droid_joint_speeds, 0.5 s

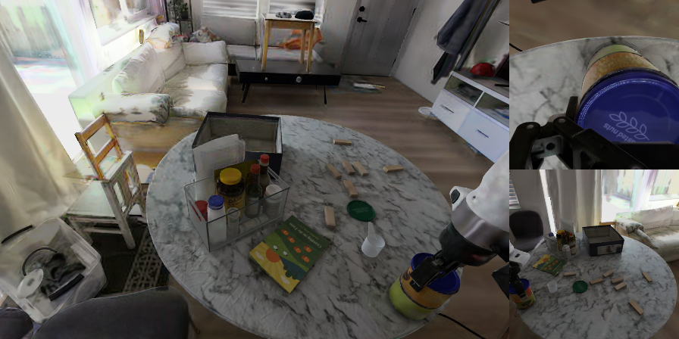R joints -2 -14 -3 -167 -2 154 11, 342 -27 96, 0 0 -100, 25 97 0, 89. Camera 380 451 578, 59 -51 -62, -61 -79 7

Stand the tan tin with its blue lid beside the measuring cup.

[0.00, -0.02, 0.00, 0.00, 0.00, -0.02, 0.00, 0.49]
